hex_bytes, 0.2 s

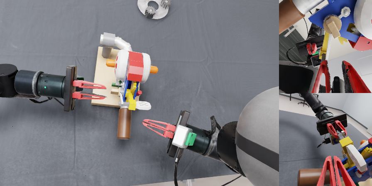R 140 486 100, -92 17 34, 27 -32 91, 0. L 22 502 176, 99 -13 -9, 1 -51 86, 17. Camera 700, 22 92 33, 97 -24 0

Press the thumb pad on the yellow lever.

8097FA81E800800800FFF800800800800800800CEB
